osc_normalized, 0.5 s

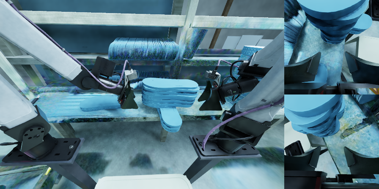R 187 -322 62, 32 76 -57, 88 -45 -12, 87. L 208 17 65, 16 -87 -46, -98 -19 2, 87. Camera -157 -4 351, 83 -4 -56, -3 -100 2

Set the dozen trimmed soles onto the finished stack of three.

[0.000, 0.000, 0.000, 0.007, -0.002, 0.010, -1.00, -0.003, -0.004, 0.001, -0.005, -0.004, -0.008, -1.00]
